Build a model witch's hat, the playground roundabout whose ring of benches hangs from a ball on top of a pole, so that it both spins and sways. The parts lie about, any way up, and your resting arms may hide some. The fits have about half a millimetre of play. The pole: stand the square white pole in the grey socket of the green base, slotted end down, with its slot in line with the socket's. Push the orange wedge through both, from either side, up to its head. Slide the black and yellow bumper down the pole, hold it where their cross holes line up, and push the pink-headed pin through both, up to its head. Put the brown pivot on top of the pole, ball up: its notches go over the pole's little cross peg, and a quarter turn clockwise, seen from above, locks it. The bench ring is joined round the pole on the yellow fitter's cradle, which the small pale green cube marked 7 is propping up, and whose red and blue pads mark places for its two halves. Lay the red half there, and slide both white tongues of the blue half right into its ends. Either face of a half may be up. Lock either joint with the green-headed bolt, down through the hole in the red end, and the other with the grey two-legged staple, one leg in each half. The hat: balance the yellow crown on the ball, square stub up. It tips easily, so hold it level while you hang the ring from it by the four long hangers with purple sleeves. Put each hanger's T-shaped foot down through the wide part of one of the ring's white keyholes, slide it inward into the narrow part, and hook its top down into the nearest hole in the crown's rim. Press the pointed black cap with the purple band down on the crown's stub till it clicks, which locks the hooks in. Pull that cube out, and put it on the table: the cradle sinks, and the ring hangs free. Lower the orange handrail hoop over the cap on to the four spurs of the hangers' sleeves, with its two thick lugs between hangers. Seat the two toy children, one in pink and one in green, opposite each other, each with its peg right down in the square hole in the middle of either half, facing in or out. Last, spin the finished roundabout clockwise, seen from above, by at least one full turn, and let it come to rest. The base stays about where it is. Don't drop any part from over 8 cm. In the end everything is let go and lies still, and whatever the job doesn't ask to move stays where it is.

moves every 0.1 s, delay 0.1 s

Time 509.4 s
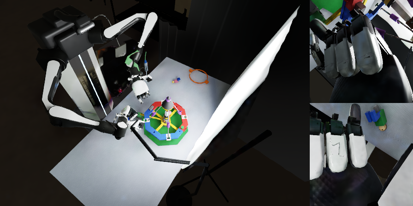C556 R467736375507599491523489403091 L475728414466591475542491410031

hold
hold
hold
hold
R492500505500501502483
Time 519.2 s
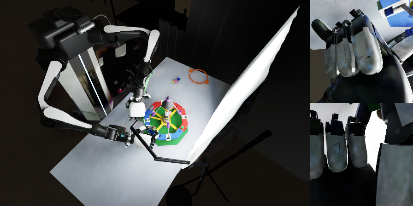C556 R498718354564498577423497564021 L458724388422562511519541411039

R500505500
R499505501
R499505501
R500505501
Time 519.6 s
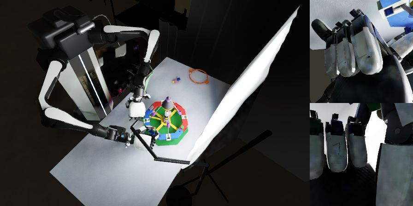C556 R498719354564498577423497564021 L458724388422562511519541411039

R500504500
R500504500
R500505500
R500506500
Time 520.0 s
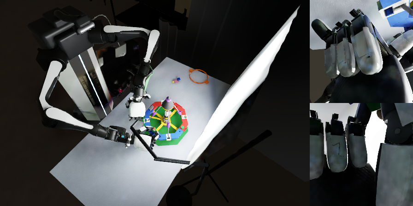C556 R498721354564498577423497564021 L458724388422562511519541411039

R500506500
R499506500
R499506500
R500500500
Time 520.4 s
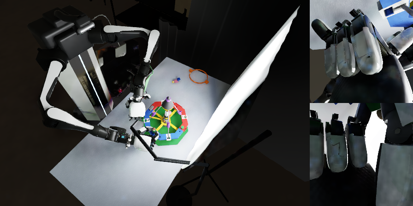C556 R498722354564497577423497564021 L458724388422562511519541411039

hold
hold
hold
R499502500
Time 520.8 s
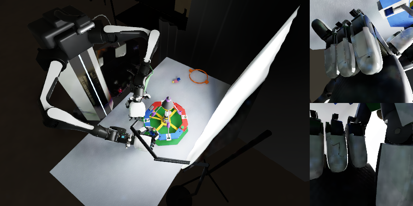C556 R498722354563498577423497563021 L458724388422562511519541411039

R499502500500500500521 L505497514498503498506
R500501501500500500521 L510495527495506496506
R500500500500500499517 L509495524496503498505
R500500500501500499510 L512495527495502497507
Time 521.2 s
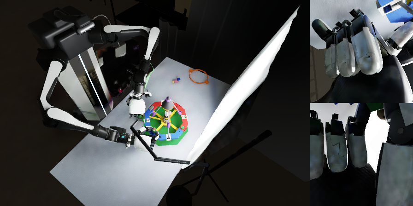C556 R498722354563498577423497563027 L460722393425565513516536408040

R500501500500500500508 L514495533494505494507
R500500500500500500506 L512494535493505494506
R496491495501500500505 L518497534494503492507
R490483488500500500505 L523500534494502491507
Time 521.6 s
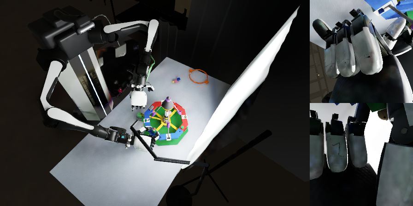C556 R497722354563498577423497563032 L465721404431572512511527404043

R488480482 L523502532495502491506
R492484485 L526505529496500490506
R496492491 L529507526497499490506
R498497497 L529509524498500489505
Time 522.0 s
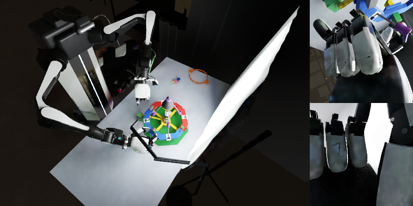C556 R494717349564498577423497564033 L474722414442581509510518402045

L530510523498499490506
L530511522498500489506
L531511522499500489505
L520507514500500493505
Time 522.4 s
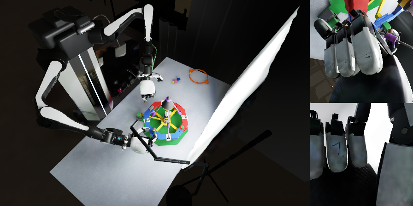C556 R494717349564498577423497564033 L485726422454589507511513401047

L520506517499500493506
L524507521498501490506
L527509526498500488505
L526504529499497489506
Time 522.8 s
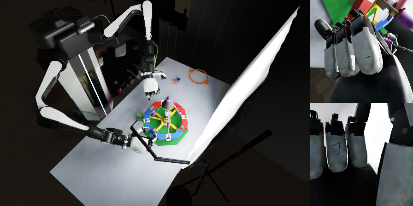C556 R494717349564498577423497564033 L494730428466594505510509401049

L524500531500496489506
L521498529500497489506
L522498527501496490506
L525498526502495491506
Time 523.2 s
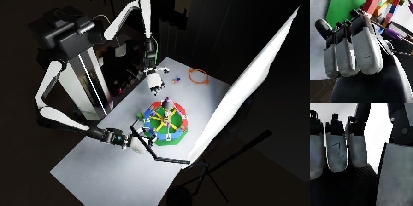C556 R494717349564498577423497564033 L504730439481598503516506401051

L528497526503495490505
L519498516503497493505
L519502515502497494506
L525505518502497492506
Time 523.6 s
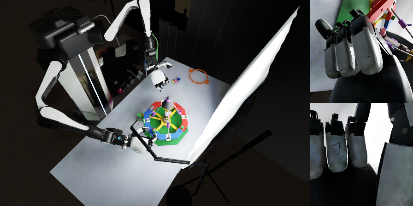C556 R494717349564498577423497564033 L513730447492600505522507403052

L526507520503496492505
L525510519503497492506
L526511519502498490506
L527512519502498490506
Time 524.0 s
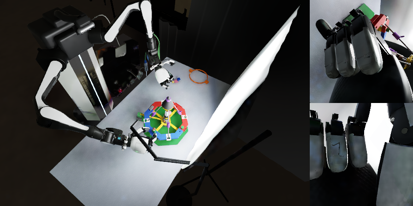C556 R494717349564498577423497564033 L524731454505600508527507404054

L525514521501498490506
L524515522501499490505
L520515522501499491505
L512511515501499494500
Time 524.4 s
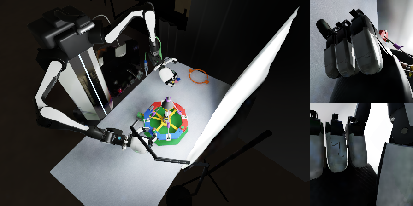C556 R494717349564498577423497564033 L535735462519598510530504405055

L508509513500499495500
L507507514500500495500
L507506515501500495500
L505505512501500496500
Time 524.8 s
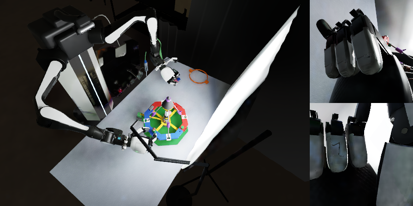C556 R494717349564498577423497564033 L539738467527596510532501405056

L504505509500500497500
L504504508500500497500
L503504508501500497500
L503503508501499498500
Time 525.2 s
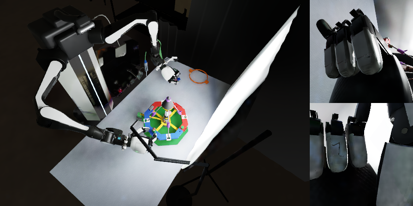C556 R494717349564498577423497564033 L541739470532594511532500405056

L502503507500499498500
L503502506
L501503504
L500502502
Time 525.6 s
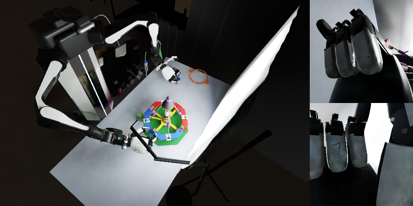C556 R494717349564498577423497564033 L543739472535593511532499405056

hold
hold
hold
L498503497501502497488
L498507492502504496488
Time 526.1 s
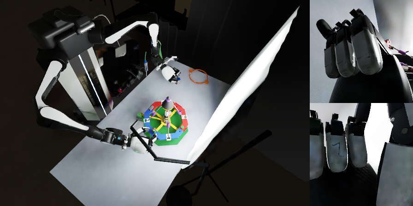C556 R494717349564498577423497564033 L543740473536593512532500405055

L496513492501504497484
L496515492501504497487
L496513495501502499493
L496512497500501500495
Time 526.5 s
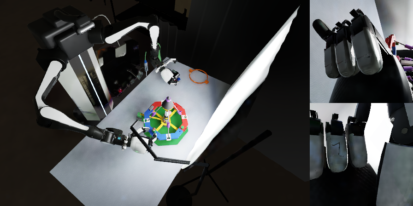C556 R494717349564498577423497564033 L542743470542590512527500404040

L499510499
L499509500
L499509499
L499508499
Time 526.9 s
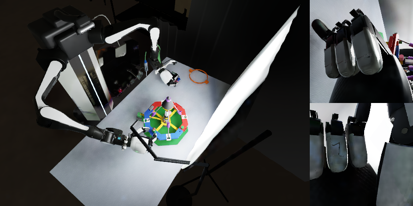C556 R494717349564498577423497564033 L542747470542590512526501404038

L499508499
L499505500
L500502499
L500502500500500501464
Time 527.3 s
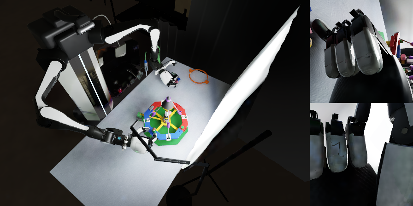C556 R494717349564498577423497564033 L542748470543590512526500403038

L500502500500499501464
L500501499500500501479
L499501499500500501484
L499501499500500500484
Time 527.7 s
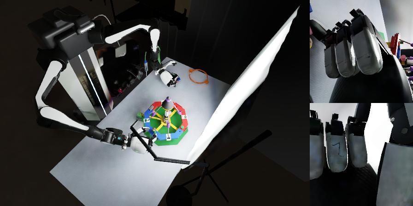C556 R494717349564498577423497564033 L542749470542590512527500404019

L499501500500500500484
hold
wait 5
L500486499500501501490
L500472498500501503490
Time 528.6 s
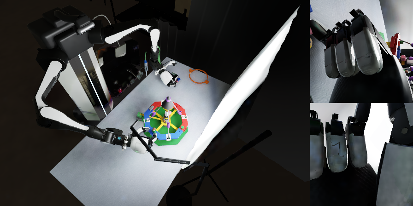C556 R494717349564498577423497564033 L541748470541590512527500404019

L497472492499503508490
L500473486497503511490
L500478484498504513490
L500480485499504514490
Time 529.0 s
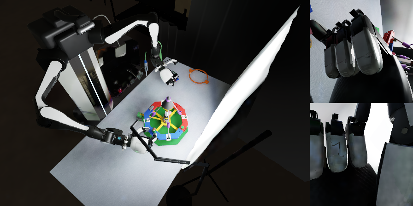C556 R494717349564498577423497564033 L537743467524597508524501403019

L500483486498504514490
L500484487498504514490
L500487488498504514490
L500489488498504514490
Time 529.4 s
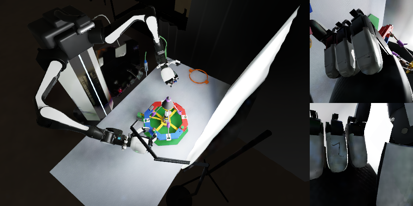C556 R494717349564498577423497564033 L532740461497600504519504402019

L502492491499504511490
L503494493499503507490
L501496493499502507490
L498498493498502508490
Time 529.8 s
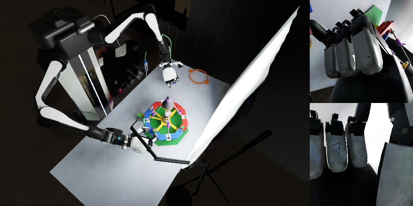C556 R494717349564498577423497564033 L530738458479598503515506401019

L498496490497503511490
L496494487497504515490
L496494486496505515490
L498493486496504515490
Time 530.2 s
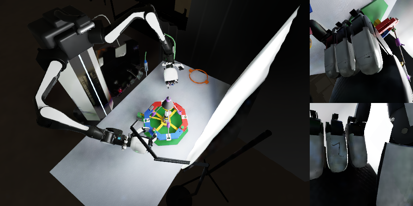C556 R494717349564498577423497564033 L526737454459591502511507401019

L497495486497504516490
L497497486496504516490
L497499485495504516490
L495501485496504516490
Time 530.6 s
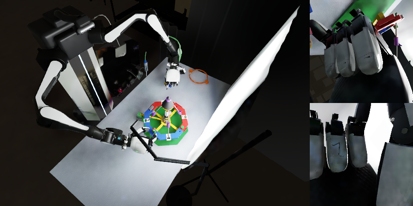C556 R494717349564498577423497564033 L522735450436577501505505400019

L494504484496504515490
L495505485496504513490
L496505488496503510490
L498507492497502506490
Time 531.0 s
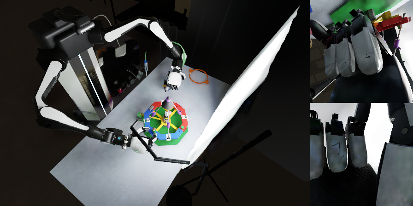C556 R494717349564498577423497564033 L519736445421561501501502400019

L499508495498501503490
L500508497499501502490
L499507498
L500507498499501502490
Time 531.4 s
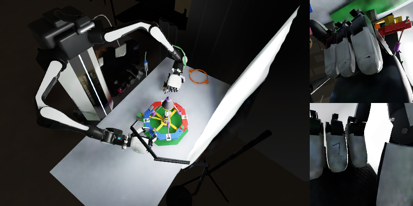C556 R494717349564498577423497564033 L518739443418557501499501400019

L499506498
L501504499
hold
L502499500
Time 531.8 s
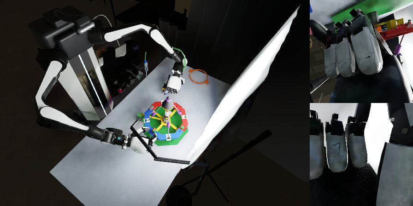C556 R494717349564498577423497564033 L518741442416555501499500400019

L502498501
L502498500
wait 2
L500503500
L500506500
L501506500
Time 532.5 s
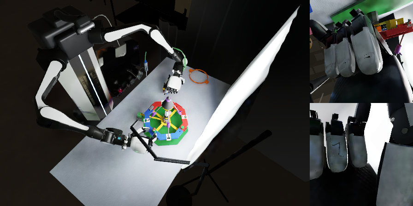C556 R494717349564498577423497564033 L518742442417555501499500400019

L499507500
L500507500
L500506500
L500505499
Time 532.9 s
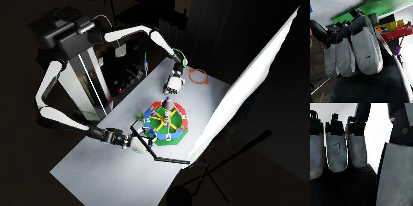C556 R494717349564498577423497564033 L518743442417555501498499400019

L499504499
L500500500
hold
hold
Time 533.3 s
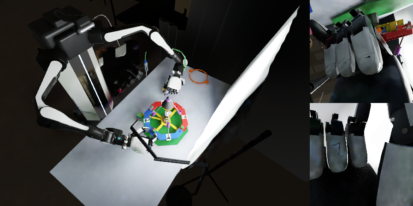C556 R494717349564498577423497564033 L518743442416555501498499400019

hold
hold
L500501500500500500522
L500501500500500500522
L500501500500500500518
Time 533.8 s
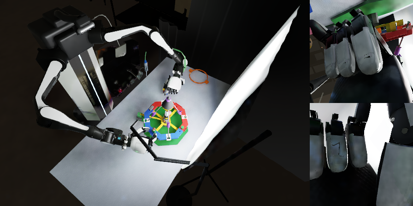C556 R494717349564498577423497564033 L518743442417555501499499400022

L499500500500501501510
L511492499500499500508
L523484499501498499507
L532481499504492496509
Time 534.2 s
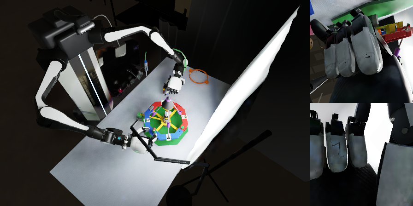C556 R494717349564498577423497564033 L519743442416554502499501400031

L536481501508486492508
L533483502510483492509
L528484503509483493508
L524488502508483494508
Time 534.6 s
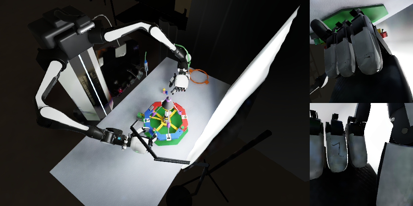C556 R494717349564498577423497564033 L531738442421561493517511402036

L521491501508482494507
L517496497508482495508
L514500495508481496507
L508506491508482496508
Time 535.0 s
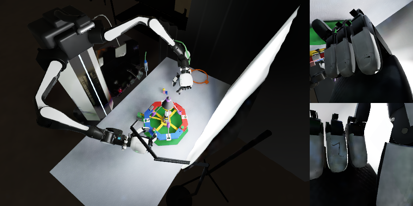C556 R494717349564498577423497564033 L539736441429568482542520411040

L503510489508482497507
L493508489508482498508
L486506492509482498507
L480497504510483497508
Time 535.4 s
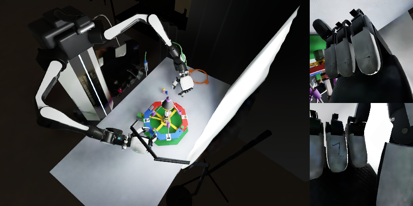C556 R494717349564498577423497564033 L540740438438574474563527428043

L477490515510485495507
L478485523510485492508
L479483525510485490507
L480486522510487488508
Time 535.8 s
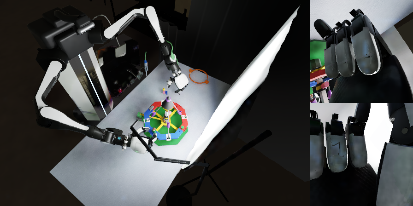C556 R494717349564498577423497564033 L532737443450582473579531448047

L480489518509487488507
L478494511509487489508
L475499505509488490507
L474504499509487491508
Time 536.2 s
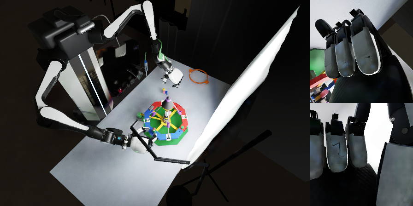C556 R494717349564498577423497564033 L526733451471593478592521468051

L474507495508487491508
L480507493504492495507
L484508492502496497506
L489508491501496497505
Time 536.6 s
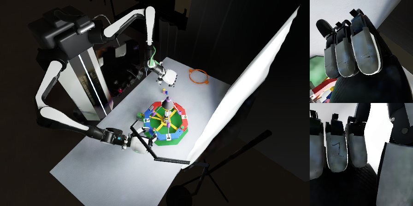C556 R494717349564498577423497564033 L519735451484597483598513483055

L491507493501496497505
L492507494501497497500
L492507494500497498500
L492506494500497498500
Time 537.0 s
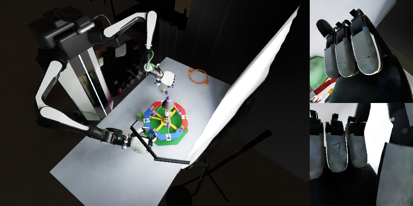C556 R494717349564498577423497564033 L517737449490598482599508490055

L492506495501497498500
L493505495501498498500
L496504496
L498502498
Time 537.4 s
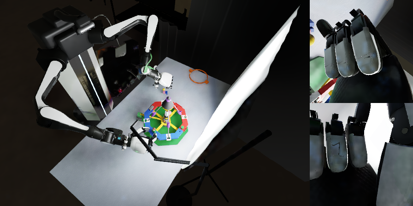C556 R494717349564498577423497564033 L514738447494598483600505493056

hold
hold
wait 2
L505506502500499497485
L509511504500497494485
